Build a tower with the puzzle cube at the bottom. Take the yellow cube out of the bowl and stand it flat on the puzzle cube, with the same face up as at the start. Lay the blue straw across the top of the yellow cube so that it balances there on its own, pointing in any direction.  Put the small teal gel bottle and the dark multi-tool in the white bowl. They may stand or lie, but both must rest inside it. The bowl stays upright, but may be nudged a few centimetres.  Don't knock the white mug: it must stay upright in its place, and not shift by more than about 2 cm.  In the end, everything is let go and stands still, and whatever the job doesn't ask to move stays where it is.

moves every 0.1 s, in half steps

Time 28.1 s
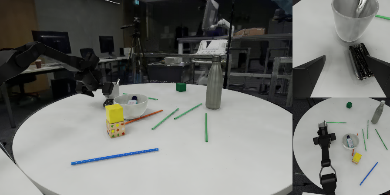C516 R440568482518573565597499474085

R516500495
R516498495498500500500
R516500495
R514498495
R512500495
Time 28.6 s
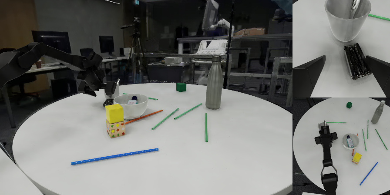C516 R443567481518574565597499474085

R510500497
R510500497
R510498497
R508500498
R506502498498502500500
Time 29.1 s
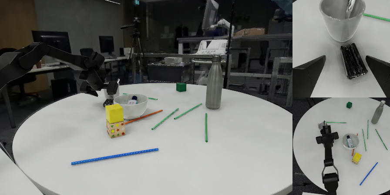C516 R446567480518574565597499474085

R506500498
R508500498
R510500497
R510502497
R508500498
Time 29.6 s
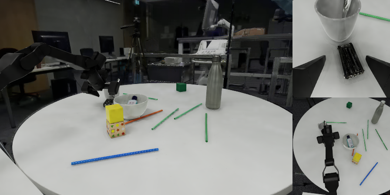C516 R448567480519574564596499474085

R508500498
R508498498
R504498500
hold
hold
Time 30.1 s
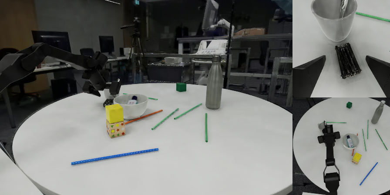C516 R449567479519574564596499473085

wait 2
R502514504502490500500
R509542510508472498500
R511564511514458493500
R510558505512464493500
R504526502506484498500
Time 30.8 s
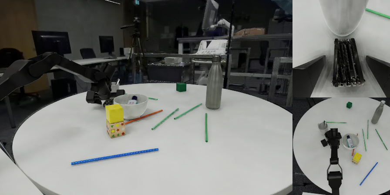C516 R451577481504569572600497497085

hold
hold
hold
hold
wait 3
R502498500500500498460
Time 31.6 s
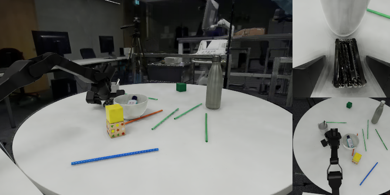C516 R450577481504569572600498497077

R500500500500500500460
R502500500502500500460
R500500500500500500460
R500502500500500500460
R500498500500500500460
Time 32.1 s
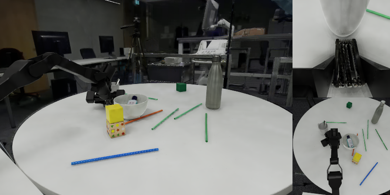C516 R450577481504569573600497497043

R500500500500500500460
hold
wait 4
R498468496
R491402482
R484348469
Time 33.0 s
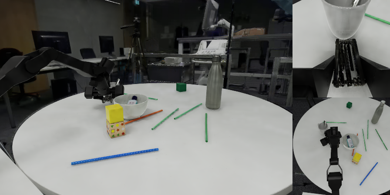C516 R449566479504569572600498497043

R484360471
R493432482
R498490496
R500506500
hold
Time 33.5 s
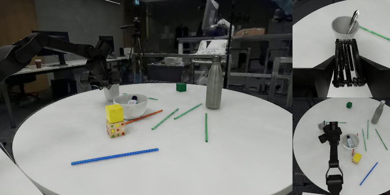C516 R448553476504569572600498497043

hold
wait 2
R510498493502502500490
R537496476504510500490
R569500452506520500490
R596500427508528502490
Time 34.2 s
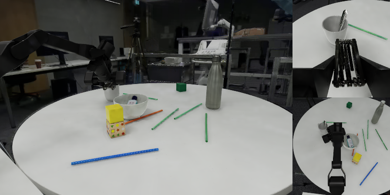C516 R455552472509567574600497491043

R605502406510534501490
R604500392512536499490
R592502389512534497490
R574502396510532497490
R551504413508524500490
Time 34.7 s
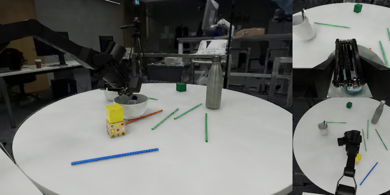C516 R479552446532559574592499462043

R529502446504514500490
R509504477502506500490
hold
hold
hold
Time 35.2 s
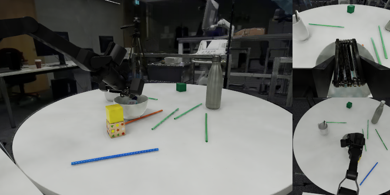C516 R483552439537557573590499456043

hold
R502518504500494500490
R505548510502484498490
R504558508502482498490
R500536502500490500490
R500508500
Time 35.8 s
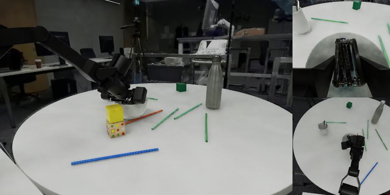C516 R483561440530557577593499464043

hold
hold
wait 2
R500500500500500500520
R500500500500500500520
R500500500502500500519
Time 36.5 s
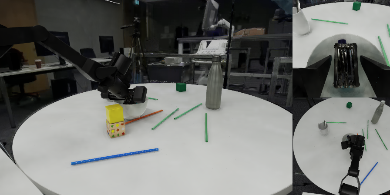C516 R483560441530556577593499464062

hold
hold
hold
hold
hold
R498482500
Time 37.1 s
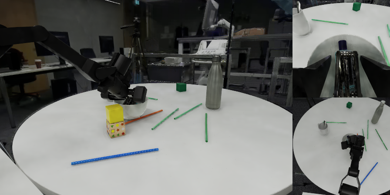C516 R483560441530556577593500464061

R500440500
R498404498
R498412498
R498456498
R500490500
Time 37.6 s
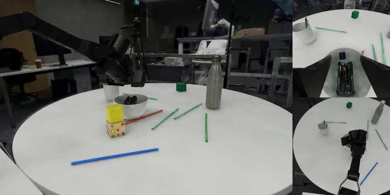C516 R483544441530556577593500464061

hold
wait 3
R502502494496502502500
R511508473492510508500
R523516443487520515500
R529522414481530523500
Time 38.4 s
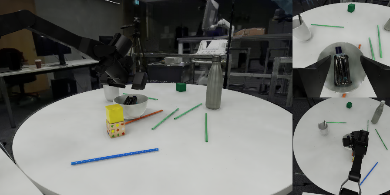C516 R485547433532563570589504455061

R528524390478538529500
R521526371474546534500
R512524357472550536500
R499522346470550536500
R487516342468550536500
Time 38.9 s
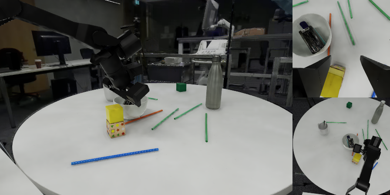C516 R488552398533587538562511422061

R473508347470548534500
R464500360472546532500
R461496376473540528500
R460494398477532523500
R468492424483524517500
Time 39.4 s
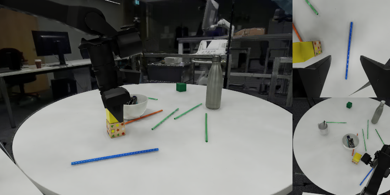C516 R478551367518598507530502405061

R479494455490514509500
R493496484496506504500
hold
hold
hold
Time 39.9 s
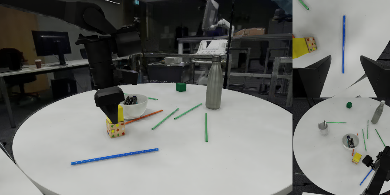C516 R477550363515599504526499403061

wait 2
R502514500
R508548502
R510588503
R508614506
R502616502
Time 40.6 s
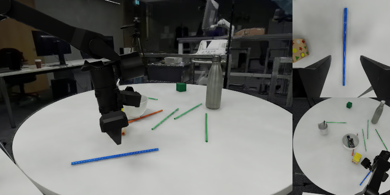C516 R478568363515599503526499403061

R496600498
R494564498
R496528498
R498506500
hold
